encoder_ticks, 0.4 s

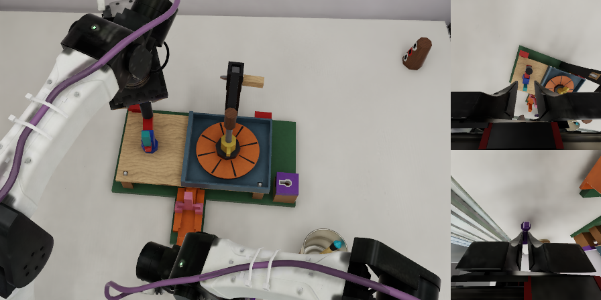R joints 71 113 77 -61 9 -12, 127 -41 22, 9 -17 -98, 99 -11 11, 11. L joints -26 116 119 -69 -20 -38, 421 139 188, 49 13 -86, 27 -96 1, 40. Camera -12 22 863, 44 -4 -90, -1 -100 4
2855,3338,2920,1355,2152,1916,11,1747,3365,3396,1265,1822,1614,40

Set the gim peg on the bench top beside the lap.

2804,3260,3018,1266,2098,1872,0,1747,3365,3396,1265,1822,1614,39
